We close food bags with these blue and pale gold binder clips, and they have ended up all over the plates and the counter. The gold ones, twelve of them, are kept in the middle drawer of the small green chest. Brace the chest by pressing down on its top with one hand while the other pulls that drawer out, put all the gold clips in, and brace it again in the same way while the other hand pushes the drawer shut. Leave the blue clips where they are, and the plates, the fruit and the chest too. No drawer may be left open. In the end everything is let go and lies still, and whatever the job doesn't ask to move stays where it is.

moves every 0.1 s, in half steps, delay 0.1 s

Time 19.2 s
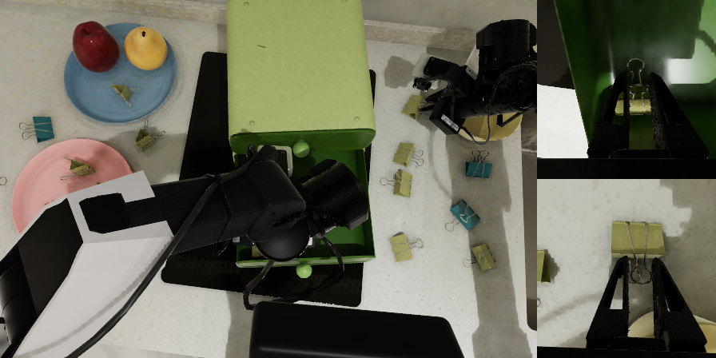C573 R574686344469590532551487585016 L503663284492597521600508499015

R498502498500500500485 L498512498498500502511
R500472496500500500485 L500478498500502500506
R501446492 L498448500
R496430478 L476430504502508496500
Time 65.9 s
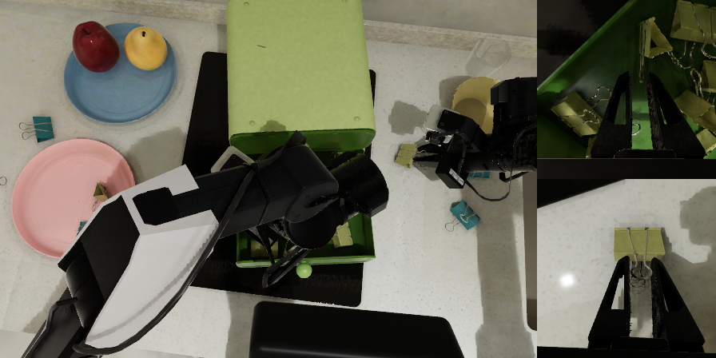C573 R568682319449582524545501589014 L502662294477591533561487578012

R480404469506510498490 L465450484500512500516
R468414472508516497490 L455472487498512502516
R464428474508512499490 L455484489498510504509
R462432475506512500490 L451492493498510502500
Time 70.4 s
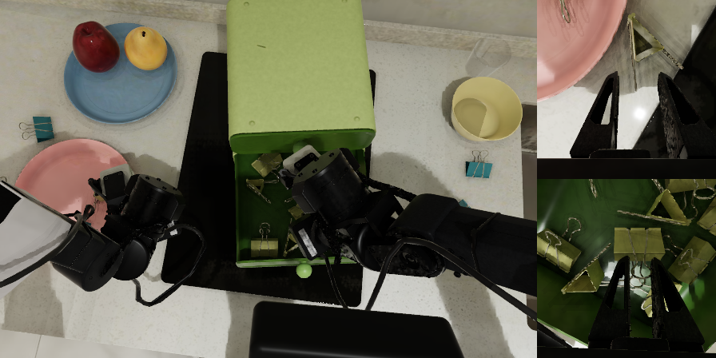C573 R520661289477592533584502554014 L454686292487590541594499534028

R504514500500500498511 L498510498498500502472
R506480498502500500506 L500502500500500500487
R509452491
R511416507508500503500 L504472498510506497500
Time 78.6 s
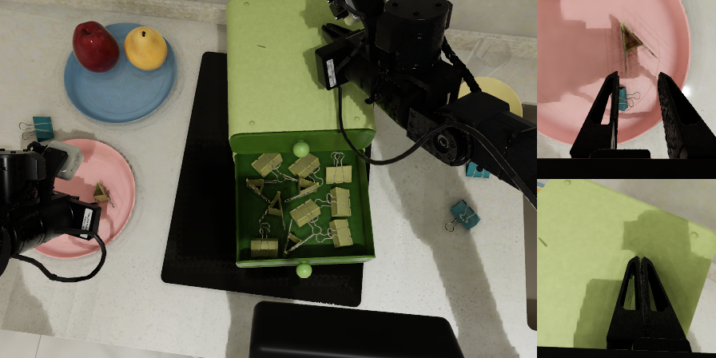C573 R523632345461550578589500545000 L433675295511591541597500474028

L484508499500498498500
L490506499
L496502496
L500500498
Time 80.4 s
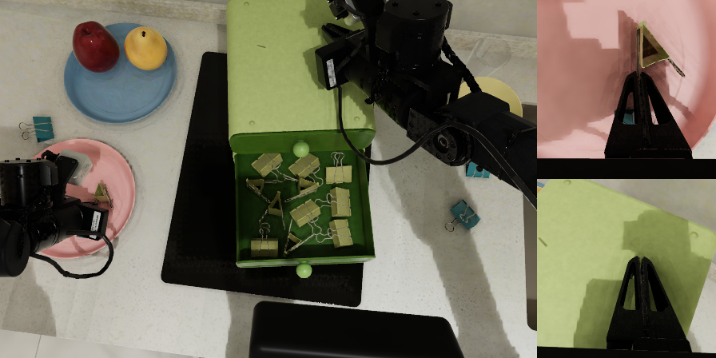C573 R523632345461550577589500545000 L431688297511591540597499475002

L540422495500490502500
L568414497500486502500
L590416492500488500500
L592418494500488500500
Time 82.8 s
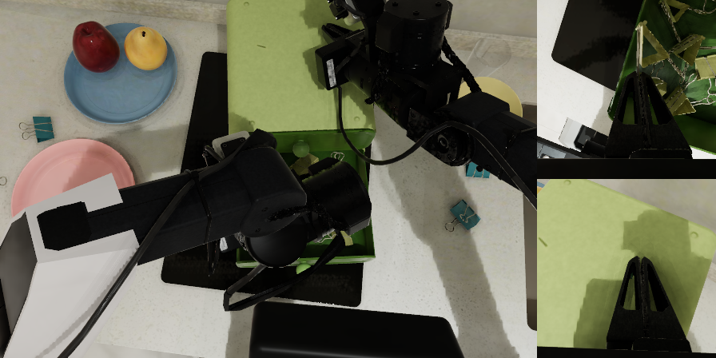C573 R523632345461550577589500545000 L496649286481594528593508535002

L516504497
L514504497500498502500
L514504497500496502500
L510504499
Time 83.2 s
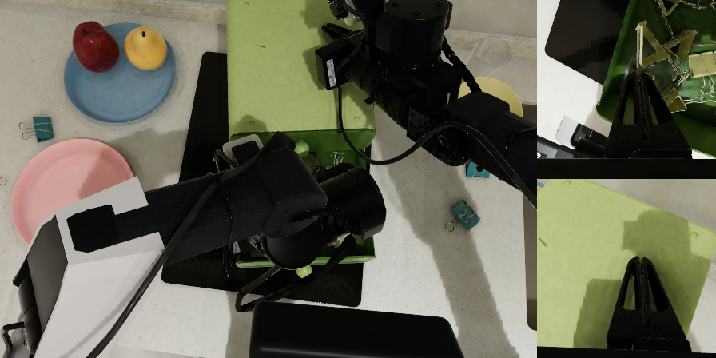C573 R523632345461550577589500545000 L499650285479594527592509538002

L506502500
hold
hold
hold
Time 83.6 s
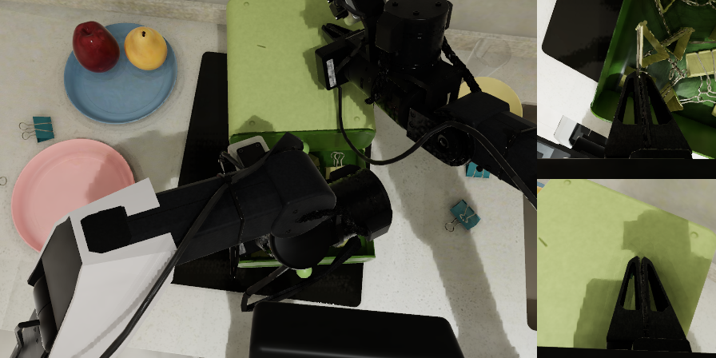C573 R523632345461550577589500545000 L500651285479594527592509538002

hold
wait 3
L496516500
L494534500
L492544499
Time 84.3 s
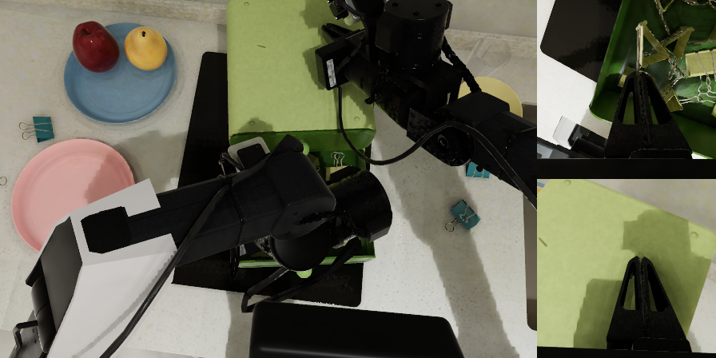C573 R523632345461550577589500545000 L500652285479594528592509538002

L492544501
L494538500
L494534500
L494520500500500500514
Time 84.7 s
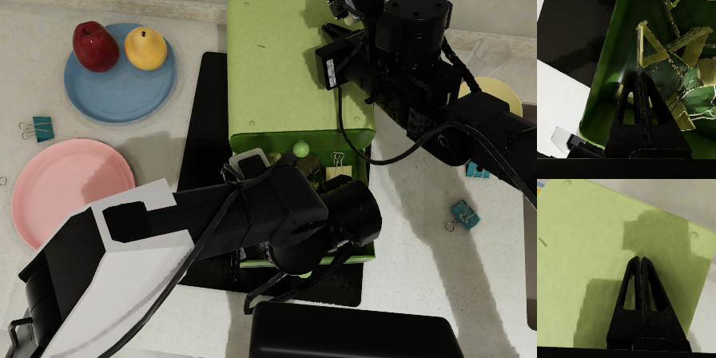C573 R523632345461550577589500545000 L500660284479594528592509538002

L496508500500500500511
L502476500505502492506
L508446497511506483500
L506432494518512475500
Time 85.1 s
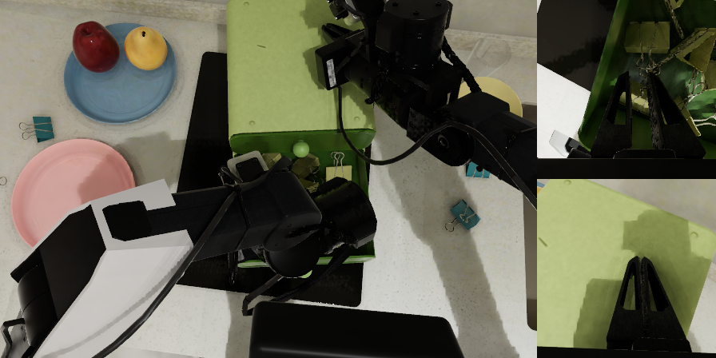C573 R523632345461550577589500545000 L499660285481594530592506538012

L499436492522514470500
L485448481522514472489
L478454473522514472489
L478468465522516472500
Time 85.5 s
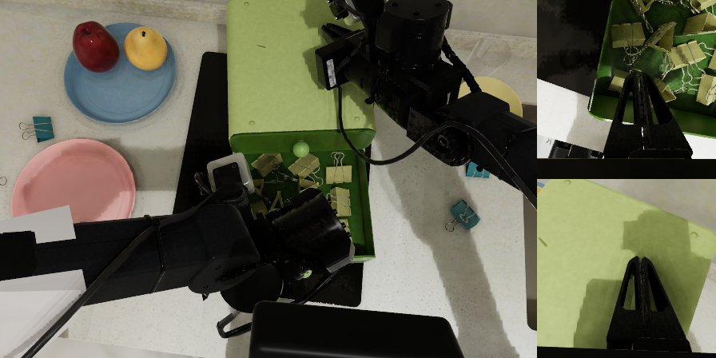C573 R523632345461550577589500545000 L500648283503589545594483528001

L477480463524516472500
L481496457524516472500
L487506453524516474500
L499520452524518476500
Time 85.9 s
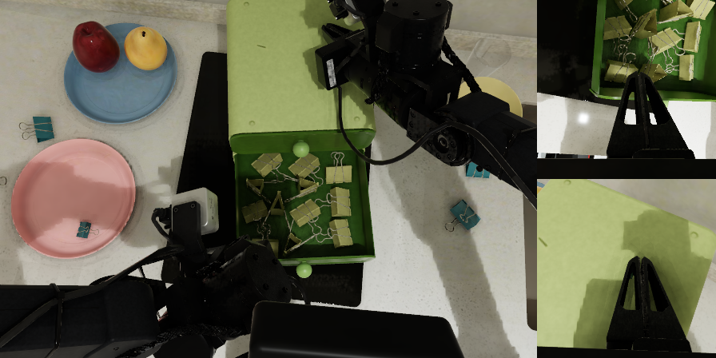C573 R523632345461550577589500545000 L497644276525577559591460513000

L509532451522518476500
L515544461521516481500
L520548473519516489500
L519548479516512493500
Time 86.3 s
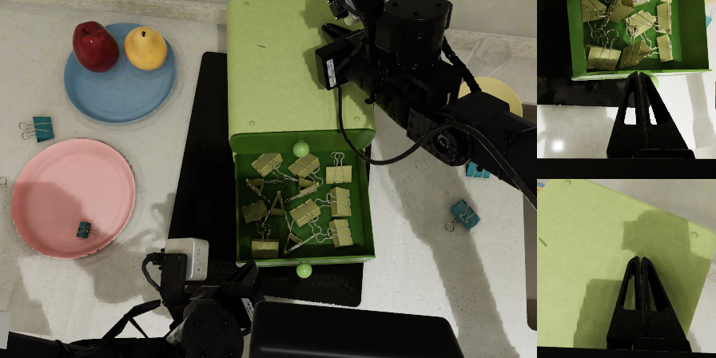C573 R523632345461550577589500545000 L501648269544560567583445495000

L509532485508508497500
L507528491504506500500
L512518499506504498500
L510524499506504502500
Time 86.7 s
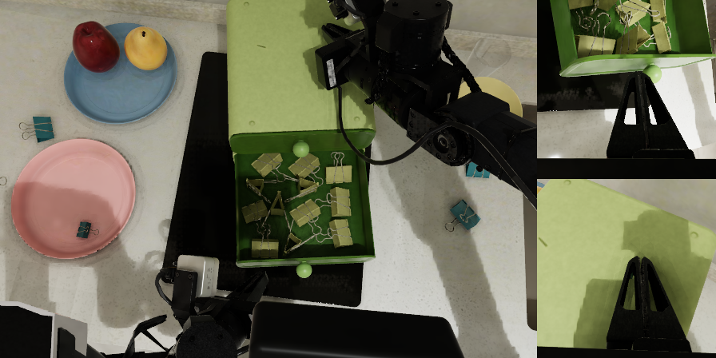C573 R523632345461550577589500545000 L504653267549553569581443487000

L506522500504504502500
L506518502504504502500
L506516502
L506516502504504500500
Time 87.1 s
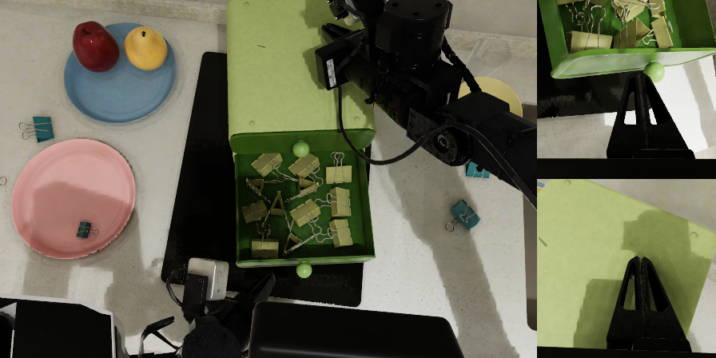C573 R523632345461550577589500545000 L506657267551551570581444483000

L506514502
L502514500
L500506500
hold
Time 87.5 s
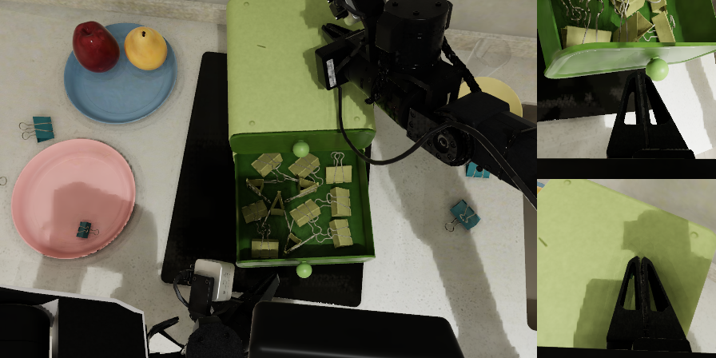C573 R523632345461550577589500545000 L507659267552550569580444481000

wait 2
R500514500 L498500506
R500526500 L497500508
R502536500 L496500522
R502536500 L498500534
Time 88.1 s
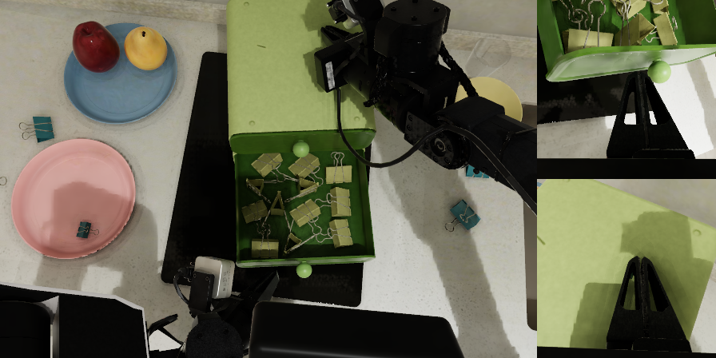C573 R523634346461548578589500545000 L507660269553550569580444480000

R504530498 L496498552
R504528496 L495496565
R504528496494498496500 L493496571
R504528496494498496500 L493496571
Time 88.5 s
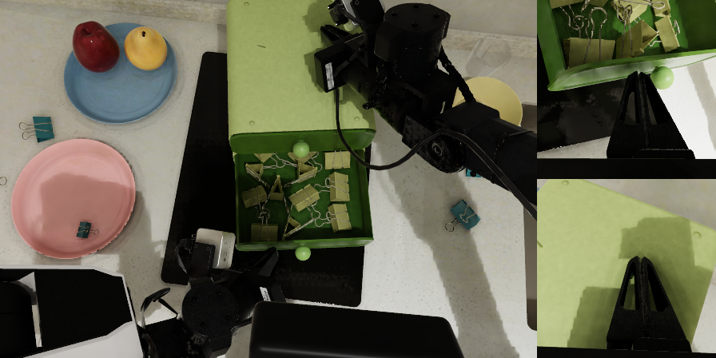C573 R522634346460546579589500545000 L507660278553550568580444479000

R504528496494500494500 L493496571
R504528494494500494500 L493496571
R502526494494500496500 L493496571
R502526494494500496500 L493496571
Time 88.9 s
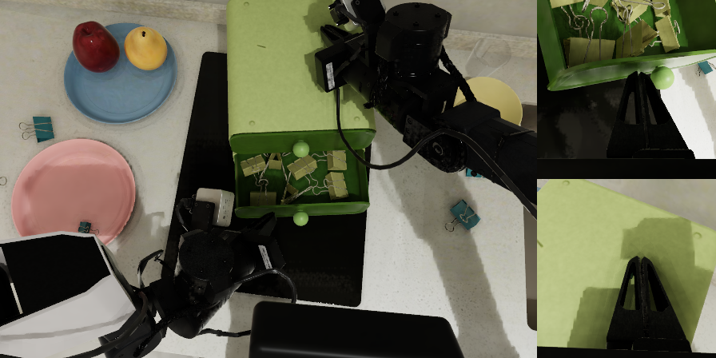C573 R522634346460546579589500545000 L506660291553550568580444479000

R502524494494500496500 L493496571
R502524494494500496500 L493496571
R502524496494500496500 L494496563
R502522496494500496500 L494496555
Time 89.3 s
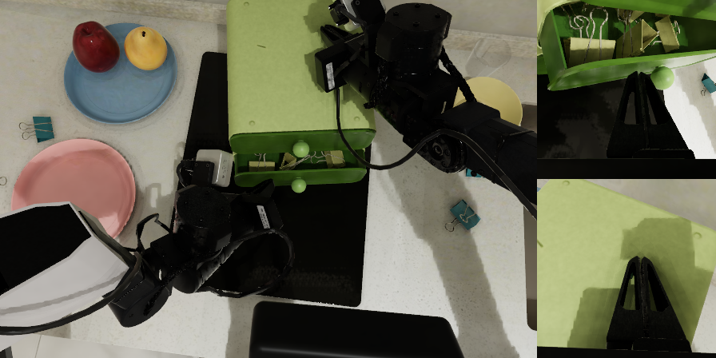C573 R522634346460546579589500545000 L506660302553550568580444480000

R502524496494500496500 L497496538
R502522496494500496500 L496498528
R502522496496500496500 L499498514
R502522496496500496500 L499498508
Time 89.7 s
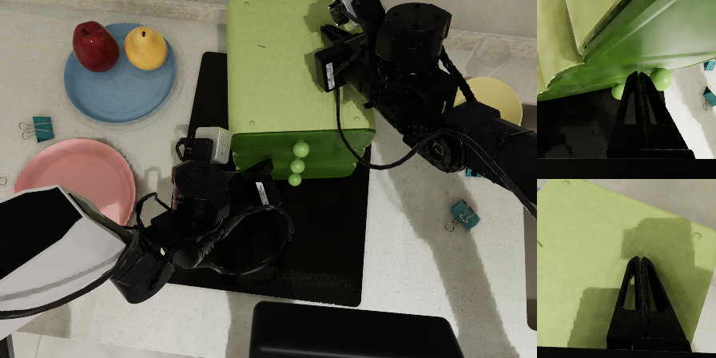C573 R522634346460546579589500545000 L505659308553550569580443480000

R502522494494500496500 L495484484502498500514
R502522496494500496500 L491468465502498500510
R503492488494500496514 L487456451500500500540
R507464481494500496510 L486456449500502498540
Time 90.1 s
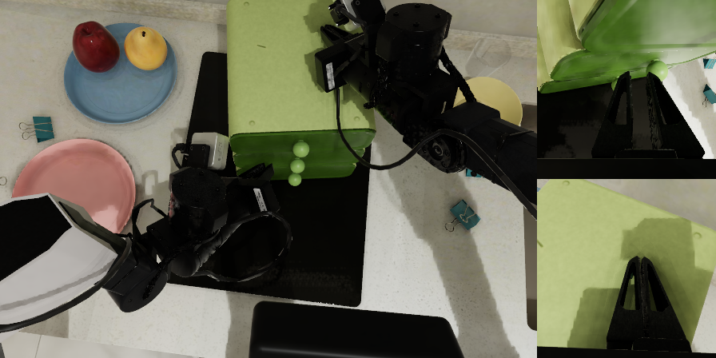C573 R523634346460547579589500545001 L504656305551550570581444480018

R507464485498500498506 L490474467500502500540
R509446483504500502540 L488480469500500500540
R511432479506500504540 L486480467500500500540
R513420479508502505540 L486476467500502500528
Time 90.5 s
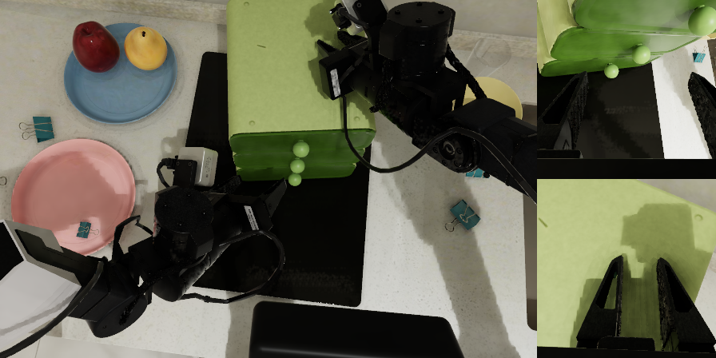C573 R525634342462554575589499546033 L502650298552549570580444480081

R506420494513502509540 L491482481500500500512
R504420496515502511540 L491488485
R502420494515500511529 L491490483
R501420492515500511513 L491490483
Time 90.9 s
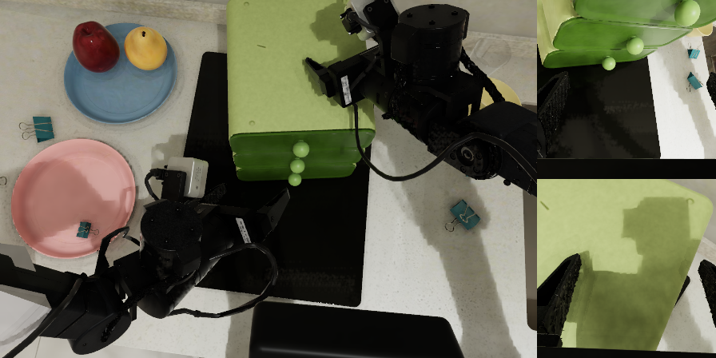C573 R527632338463557574589499546093 L500647294552549570580444480101

R502422496517502511500 L493488484
R500426498515502511500 L495492486
R500428498515500511500 L495494488
R500426498515500511500 L493494488
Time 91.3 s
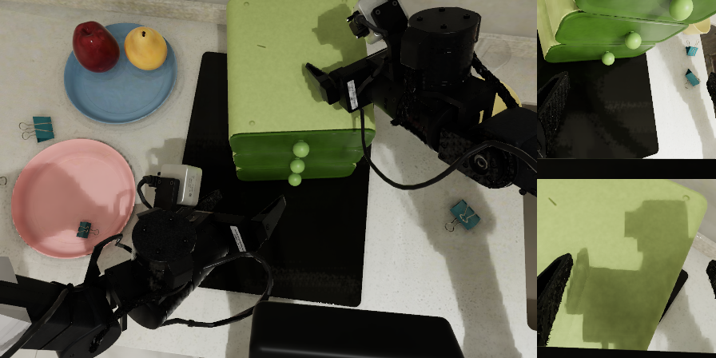C573 R529629335463557574589499545100 L499645292552549570580444479101

R500428498515502511500 L493492488
R498430502515502511500 L495494490
R496436504515500511500 L498498494
R497440508515500511500 L498500496
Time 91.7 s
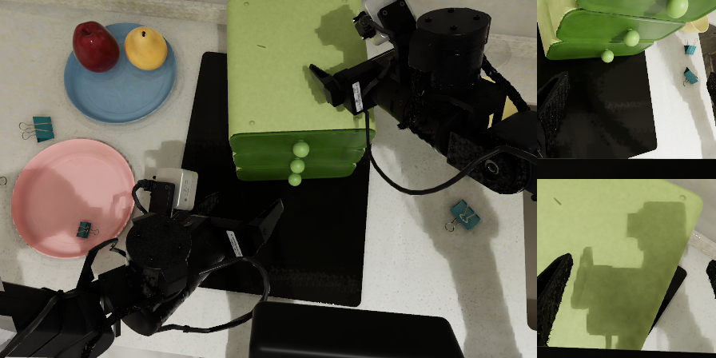C573 R529627334463556574589499546100 L498644290552549570580444479101

R495442508515502509500
R497442510515502509500
R495442508515500511500
R496454506511500507500
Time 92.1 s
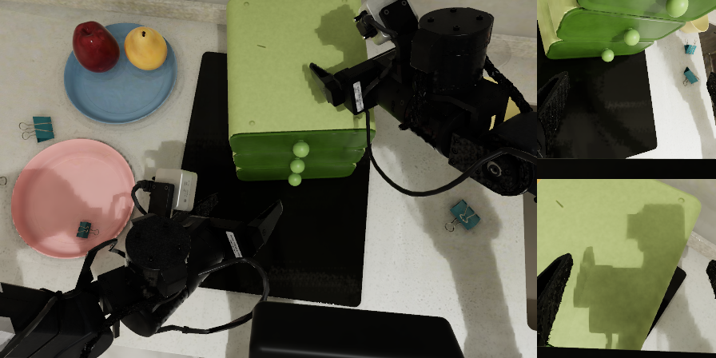C573 R529625334463555575589499545100 L498644290552549570580444480101

R498470504506500504500
R498486502
hold
hold
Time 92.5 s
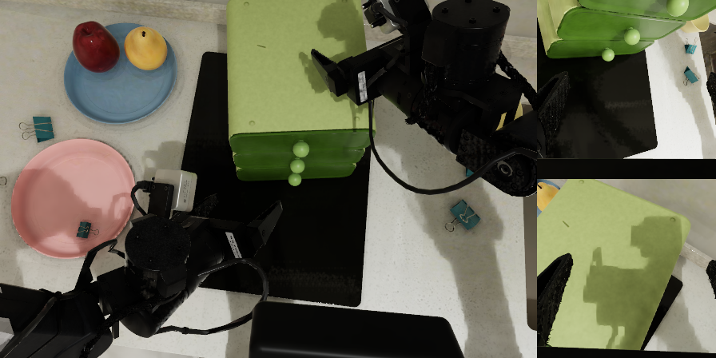C573 R529620335462551577589499545100 L498644290552549570580444480101

hold
hold
hold
hold
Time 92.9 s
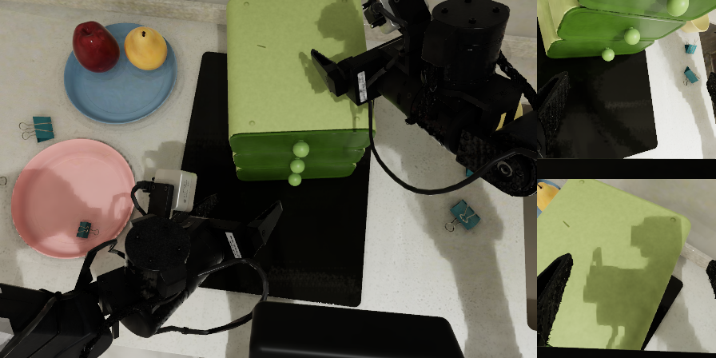C573 R529620335462551577589499545100 L498644290552549570580444480101

hold
hold
hold
hold
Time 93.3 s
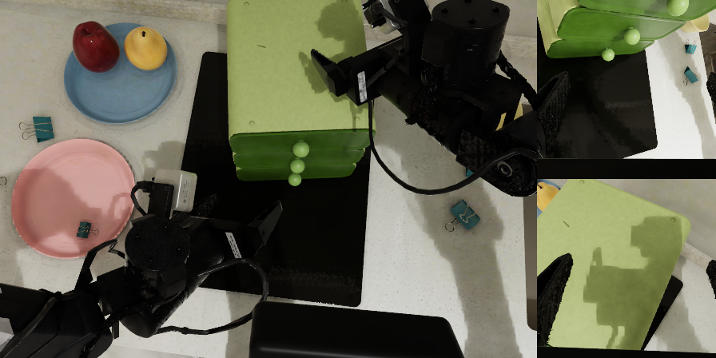C573 R529620335462551577589499545100 L498644290552549570580444480101

hold
hold
hold
hold
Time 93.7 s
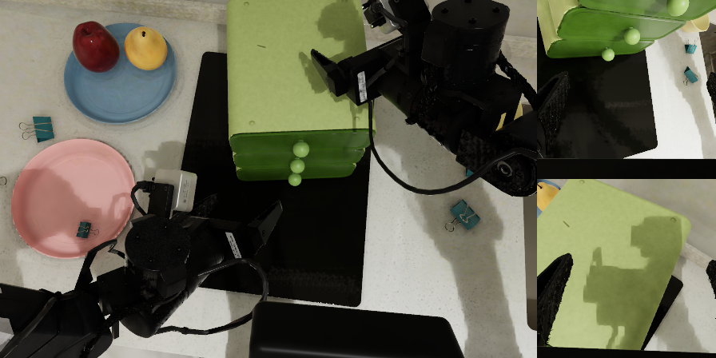C573 R529620335462551577589499545100 L498644290552549570580444480101

done
